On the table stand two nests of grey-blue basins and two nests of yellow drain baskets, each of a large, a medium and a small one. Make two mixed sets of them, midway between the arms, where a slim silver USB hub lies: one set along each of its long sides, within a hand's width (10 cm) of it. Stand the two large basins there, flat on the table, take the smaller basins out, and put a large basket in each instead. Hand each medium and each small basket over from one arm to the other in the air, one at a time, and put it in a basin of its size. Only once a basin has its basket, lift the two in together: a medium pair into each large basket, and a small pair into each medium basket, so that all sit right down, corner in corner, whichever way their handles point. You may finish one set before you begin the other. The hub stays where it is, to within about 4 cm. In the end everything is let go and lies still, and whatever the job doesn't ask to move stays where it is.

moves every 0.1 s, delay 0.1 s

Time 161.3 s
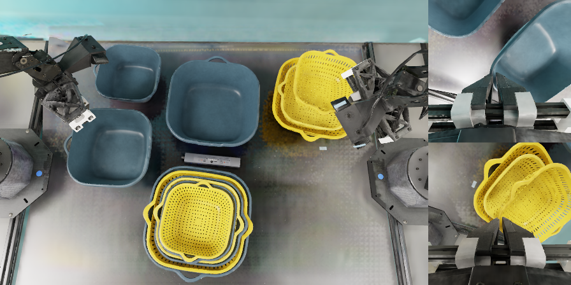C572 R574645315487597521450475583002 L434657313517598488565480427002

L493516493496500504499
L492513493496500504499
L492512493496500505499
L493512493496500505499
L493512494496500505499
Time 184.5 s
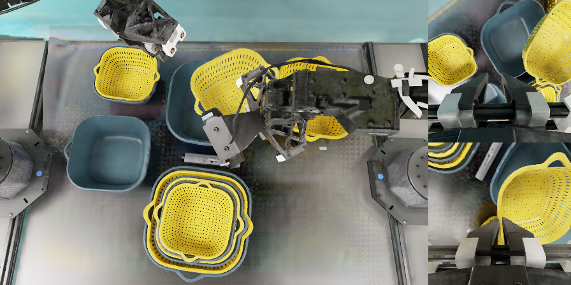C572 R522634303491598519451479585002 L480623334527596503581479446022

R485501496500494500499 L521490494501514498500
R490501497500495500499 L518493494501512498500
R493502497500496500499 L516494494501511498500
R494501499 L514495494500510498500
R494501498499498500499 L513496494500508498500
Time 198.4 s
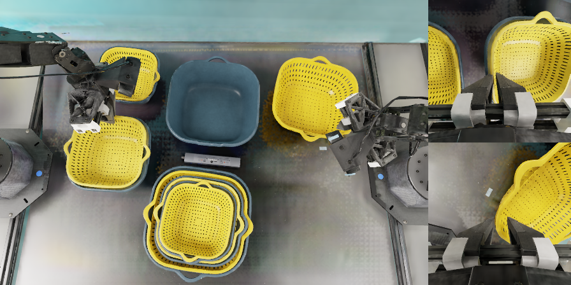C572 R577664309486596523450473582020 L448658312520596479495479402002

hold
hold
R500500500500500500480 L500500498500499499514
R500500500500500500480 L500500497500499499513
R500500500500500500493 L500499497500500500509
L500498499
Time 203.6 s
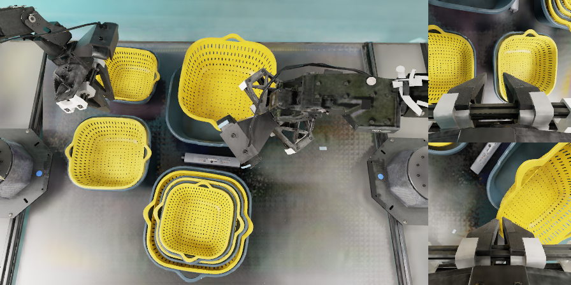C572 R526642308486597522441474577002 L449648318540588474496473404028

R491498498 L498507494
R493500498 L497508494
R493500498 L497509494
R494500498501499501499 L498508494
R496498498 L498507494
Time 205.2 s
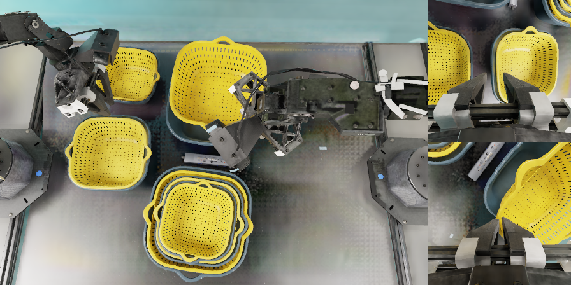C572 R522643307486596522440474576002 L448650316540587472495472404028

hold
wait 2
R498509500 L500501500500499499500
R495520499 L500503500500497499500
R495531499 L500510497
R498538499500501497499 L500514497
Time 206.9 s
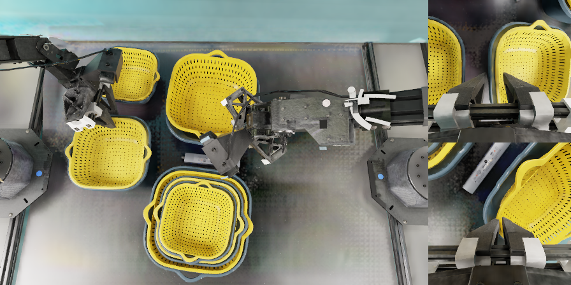C572 R518658307483596523442471576002 L448661313541587474498472404028

R505514500
R505512499
R505511500
R506510499
R506510499
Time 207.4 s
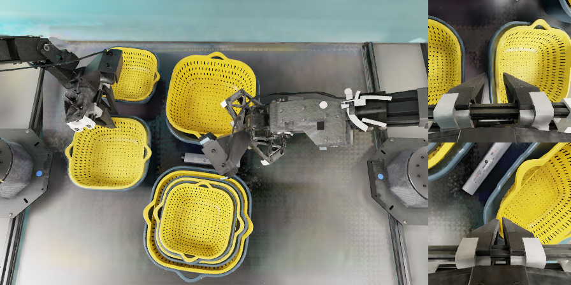C572 R518659307483596523442471576002 L448661313541587473498472404028

R506510499
R504507500
R502504500
R501502500
hold
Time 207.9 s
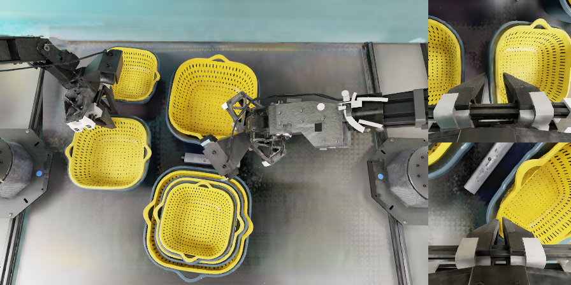C572 R519661307485596523442473577002 L448661313541587473498472404028

hold
hold
R499500501500500500514 L501500501500500500472
R498500503500500500513 L501501503500500500472
R498500502500500500509 L501501503500500500486
R498500503 L500500503
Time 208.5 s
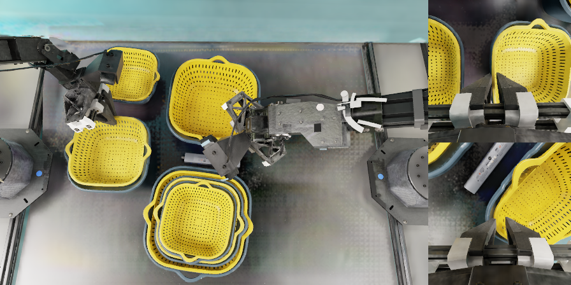C572 R519661307485596523441473576013 L448662313541587473498471404004

R499495502 L500500503
R499492500 L500500503
R500485498 L500500503
R500479497 L500500503
R499472497 L501488503
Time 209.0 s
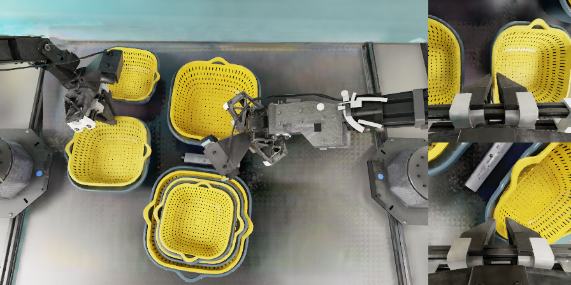C572 R520660307487596523441474577014 L448662313541587472498471404004

R497470496 L501477503
R497475498 L502472502
R496481499 L502475502
R496485500 L502480502
R496486500 L503483503
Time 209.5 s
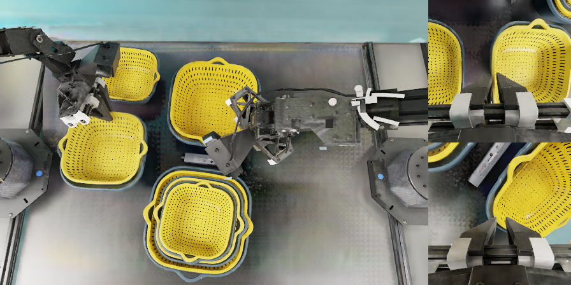C572 R521654306488597523441474577014 L448655313539587472497471404004

R495486500 L503484503
R495487500 L503486503
R495487500 L503486503
R496488499 L503486502
R496488499 L504487503
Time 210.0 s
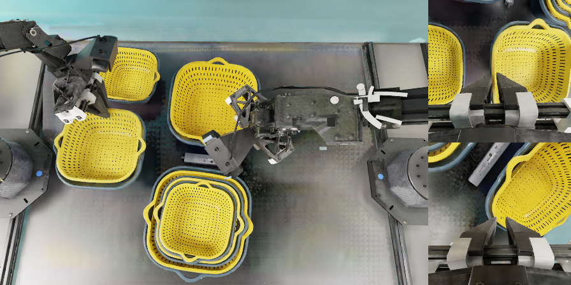C572 R521653306488597523441474577014 L448651313539587472497471404004

R496489500 L504491502
R496490500 L503493502
R496490500 L503494502
R496492500 L503494502
R498496500 L503494502
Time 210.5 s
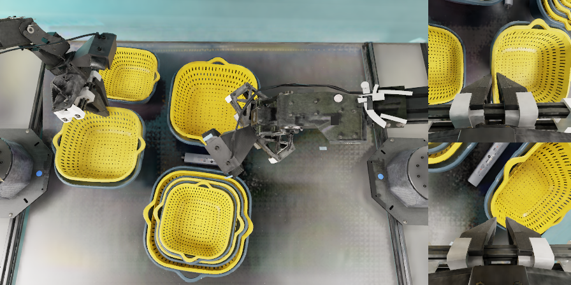C572 R520650306486596523441473577014 L448649313540587472497471404004

R499498500 L503495501
L502497501
L501498501
hold
hold
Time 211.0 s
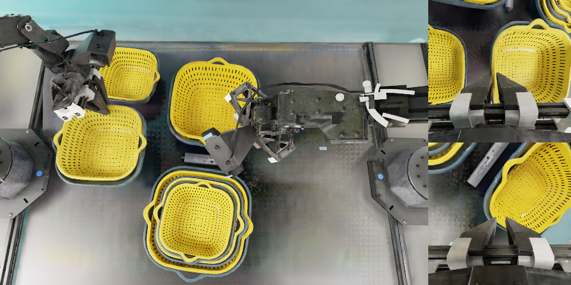C572 R520650306485596523442473577014 L448648314541587473497471404004

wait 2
R501498500 L503489501
R502496500 L505478502500501500497
R505493500499500500500 L514473508
R508492500498500500500 L522473512501503500497
R507495500 L520482509
R514495502497501500500 L524489511
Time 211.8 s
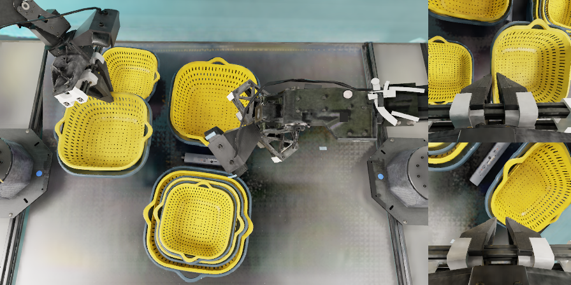C572 R521647305484596522441473576014 L453638317542587473497472404004

R522495503496501499500 L529492514
R521496503497501499500 L526495512500502501497
R523497502497501498500 L527497513500503501497
R526497501496501498500 L532498515500503501497
R523498501496501498500 L527499512
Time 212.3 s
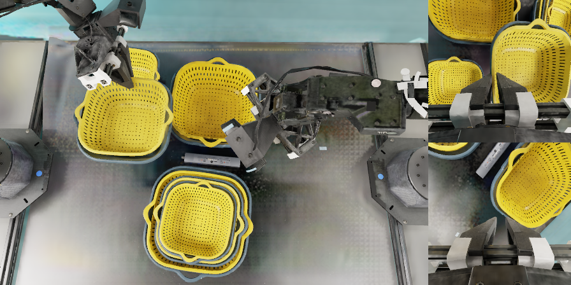C572 R528643305483597517441476577014 L465635324541587472496471404004

R524499502496501498500 L529500513
R528499501496500498500 L532501515501503500497
R523501501496501498500 L526500512
R525500502496501498500 L527500512
R529500501495501498500 L532500515
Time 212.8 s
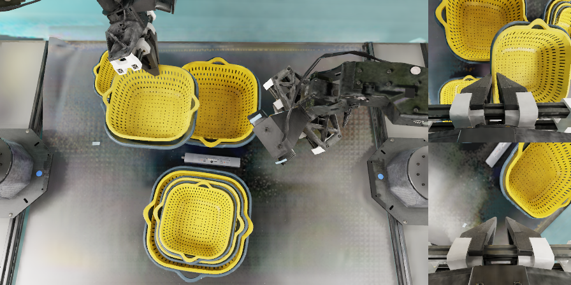C572 R537639306483598512440480578014 L477634330540587471494471404004

R523502501496501498500 L524500510
R523502501496501497500 L525501509501503500497
R526502499495501497500 L529500512
R528502500495501498500 L533500515
R527503500495501498500 L533500515
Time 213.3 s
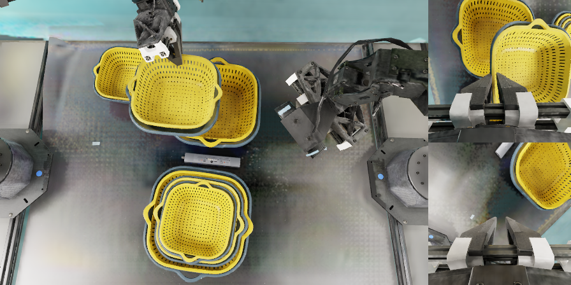C572 R546636305483598507440484578014 L489635337539587471493471405004

R523505500496501497500 L531500514501502500497
R519507500496501497500 L527500512
R515508500497501497500 L522499508
R511509500497501497500 L518499506
R508509500497501497500 L515499504501502499497
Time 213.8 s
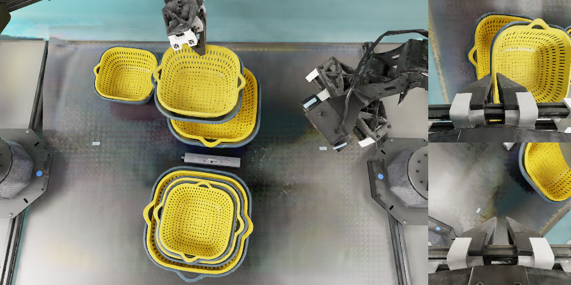C572 R554635306482598504440486579014 L500636344538587470492471405004

R507509499498500497500 L513499503
R506509499498500497500 L512498502
R505509499498501497500 L511498501
R505509500498501497500 L509497500
R505510500498501497500 L508499500
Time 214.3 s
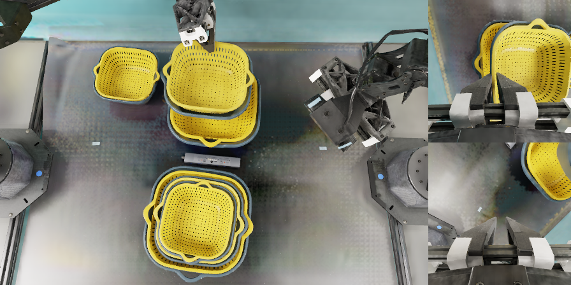C572 R555635306482598503440487579014 L504637346538587469491471405004

R506511500498501497500 L508500500502502500497
R505511499498501497500 L507500500
R504510500498501497500 L505498498
R503510500498501497500 L503496497
R503509500498501498500 L502495497
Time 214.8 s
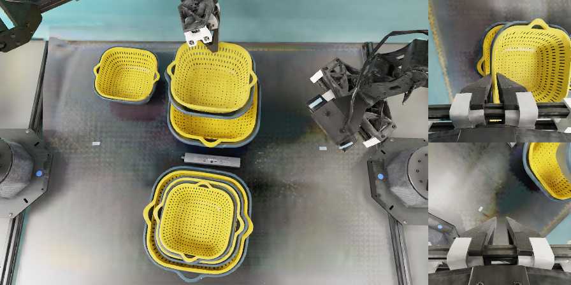C572 R556635305483598502440487579014 L506639347537588470490471405004

R503509500498500498500 L503495498
R503509500498501497500 L502495497
R502507499499501497500 L502496498
R501505499 L501496499
R501503500 L501496499
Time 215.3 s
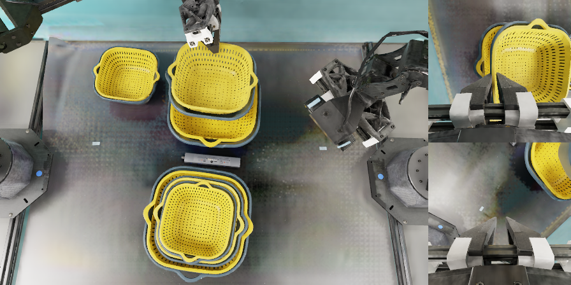C572 R556637306484599501440489579014 L506639346537588470490471405004

R501502500 L500497500
L500497500
L500496500
L500497500
L500496500
L500497500
hold
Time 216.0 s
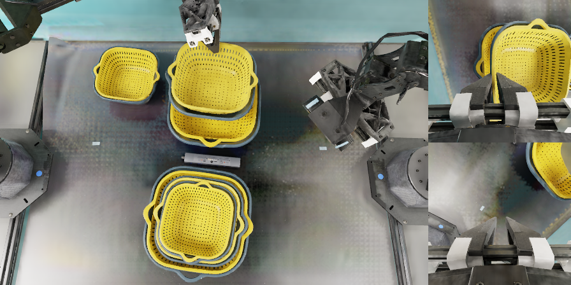C572 R557638306485599501440490580014 L506638346537588470489472405004

hold
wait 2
L502510499
L503520498500500499497
L503530496
L501535495498501500497
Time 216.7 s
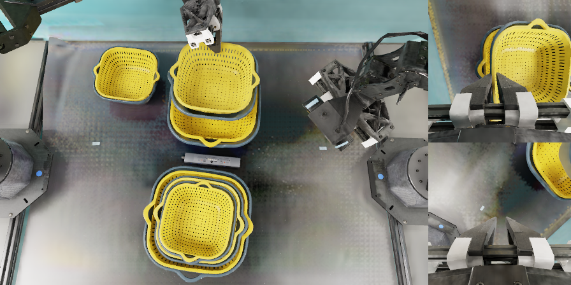C572 R557638306485599501440490580014 L508640346540587472489474404004

L501534494
L499531495497501502497
L499528496498501502497
L498528496498501503497
L498527496498501503497
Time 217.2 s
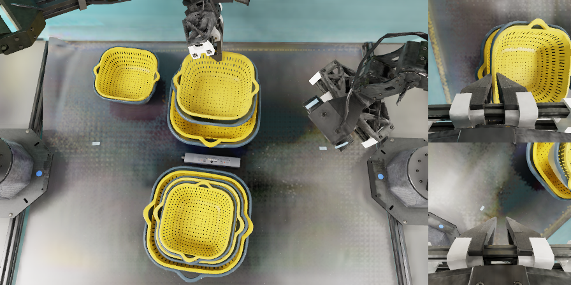C572 R557638306485599501440490580014 L509646346541587472488474404004

L497526496497501503497
L497524496497500503497
L497524496497500503497
L497524497498500503497
L497522497498501502497
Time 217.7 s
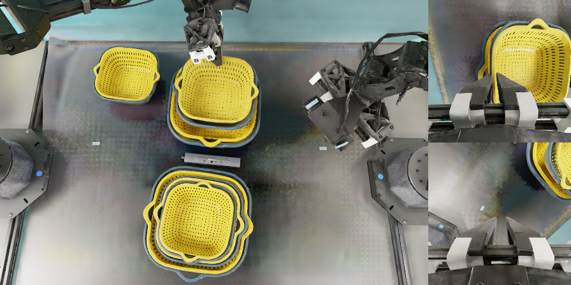C572 R557638306485599501440490580014 L509651346541587472488474404004

L497519496498501502497
L496517496498501503497
L496516496498500503497
L496515496497501503497
L496515496497501503497
L496515496498501503497
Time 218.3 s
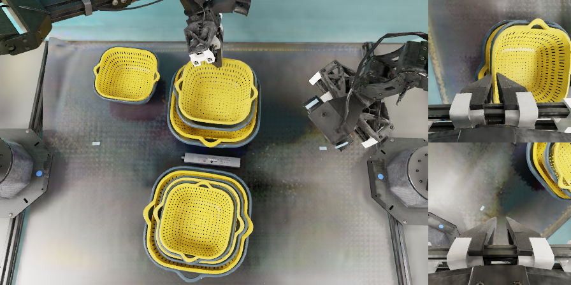C572 R557638306485599501440490580014 L509653346541587471488474404004

L498510498
L498507498
L499504498
L499503500
L499502500
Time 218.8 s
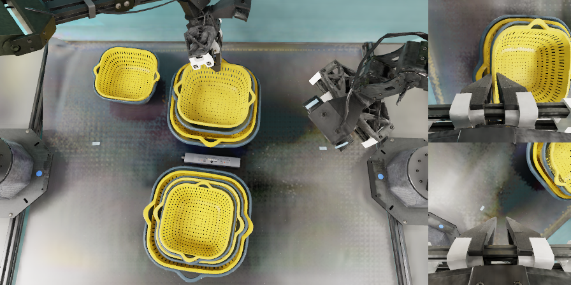C572 R557638306485599501440490580014 L508656345539587470488472405004

hold
hold
hold
L499501500500499500514
L499501498500499500511
L500499497500500500507
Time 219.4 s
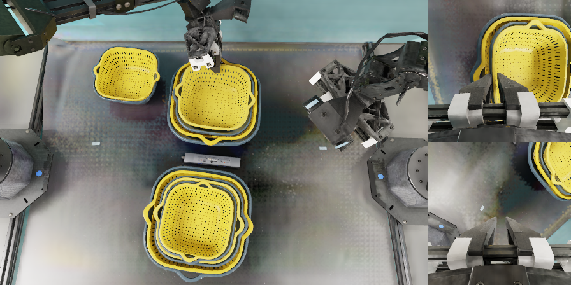C572 R557638306485599501440490580014 L508656344539587469488472405010

L500498498
L498491501
L495484503
L491476507
L488469511503499500500
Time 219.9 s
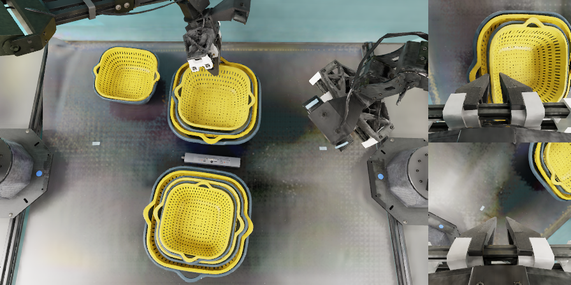C572 R557638306485599501440490580014 L507656344538587468487471405014

L480471508507498501500
L474475501510498502500
L469483493511499504500
L467488489512499505500
L466490486513499505500
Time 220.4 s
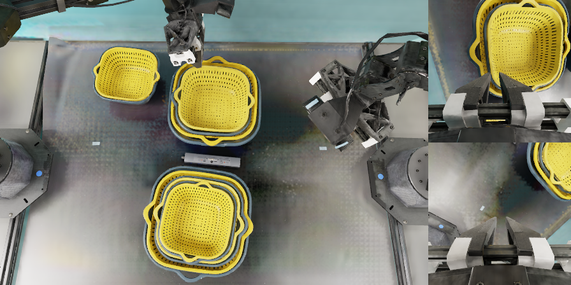C572 R557638306485599501440490580014 L496650344533592477490480403014

L466492484513499505500
L465494484514499505500
L463496484514499506500
L476496489510500504500
L476497489510500504500
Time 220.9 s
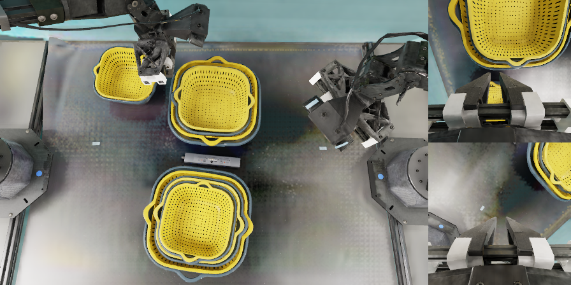C572 R557638306485599501440490580014 L480648337524597495493497400014

L470498488511499505500
L475498490509500504500
L474499489510500505500
L468500487512499506500
L473500488511500505500
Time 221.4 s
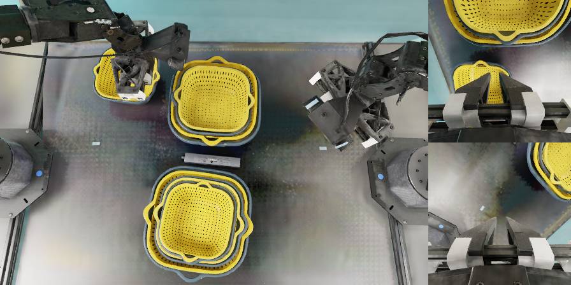C572 R557638306485599501440490580014 L468649332515598509494510401014

L474501489510501505500
L474503491509500505500
L476502491509500505500
L482502493507500503500
L486504495506500503500
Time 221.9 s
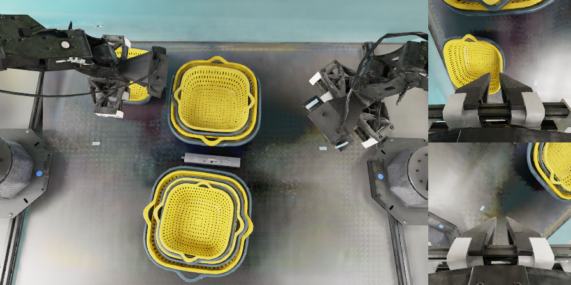C572 R557638306485599501440490580014 L456650326508597522493522403014

L487505497506500503500
L490505497505500503500
L492505498504500502500
L495504499503500501500
L498505501
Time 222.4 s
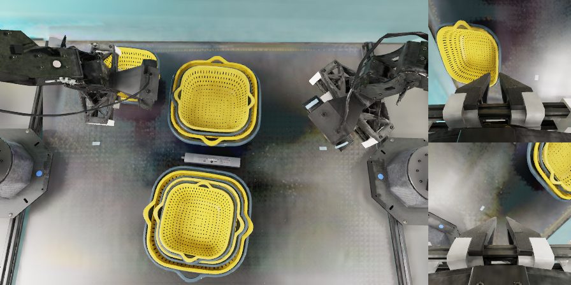C572 R557638306485599501440490580014 L451651325504596528492528404014

L500507502
L501509503
L500509503
L499507502
L500505502
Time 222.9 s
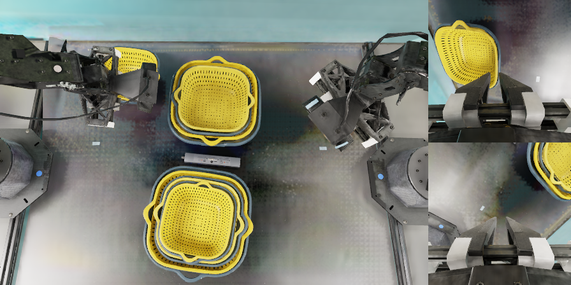C572 R557638306485599501440490580014 L451653325505596529492529405014

L500504502
L499504502
L499503502
L499503501
L499502501
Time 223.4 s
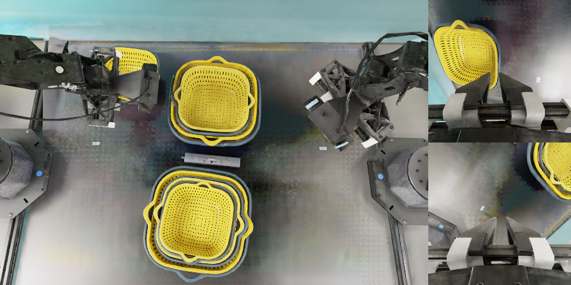C572 R557638306485599501440490580014 L451654325504596529492529405014

hold
hold
hold
hold
L499502499500500499514
L497504497501500498514
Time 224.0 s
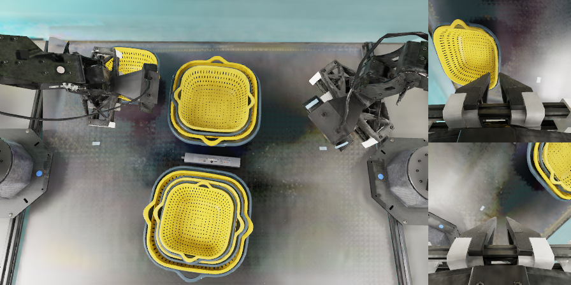C572 R557638306485599501440490580014 L451654325504596529492529405017

L498510500501500498508
L500514502
L501512503
L500512503
L501510504
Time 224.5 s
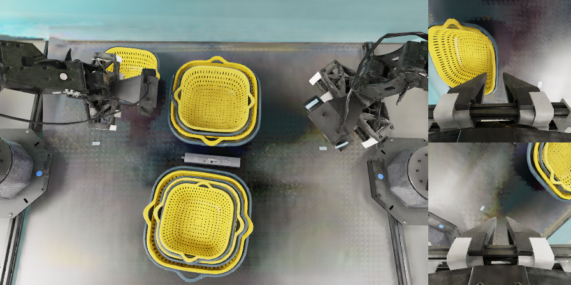C572 R557638306485599501440490580014 L450659326506595530493530405028

L500510503
L500509503
L500508502
L500508502
L500508503
